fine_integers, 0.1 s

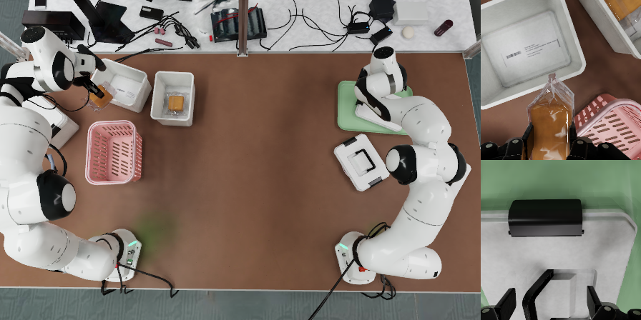R 689 -678 55, -15 -38 -91, 92 -39 0, 77. L 622 580 270, -4 -3 -100, -64 -76 4, 39. Camera 142 -3 1302, 19 0 -98, 1 -100 0
68894,-67831,5454,23845,15866,-5014,7653,62160,58017,26969,29150,-10643,-374,3920

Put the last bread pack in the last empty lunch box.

68262,-67732,5635,23914,15800,-4948,7684,67729,57670,26635,29816,-8869,-190,3929
